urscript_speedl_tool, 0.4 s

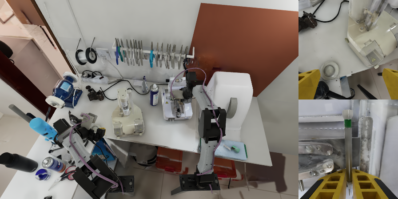R 215 890 578, -19 94 27, -8 -29 95, 7. L -291 830 358, 34 67 66, 90 -4 -43, 94. Camera 1000, 0 84 54, 100 0 0

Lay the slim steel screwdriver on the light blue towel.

speedl(in_tool([0.003, -0.004, -0.013, -0.01, 0.00, 0.00]), a=5) # right
rq_move(246) # right
speedl(in_tool([0.000, 0.000, 0.000, 0.00, 0.00, 0.00]), a=5) # left
rq_move(0) # left
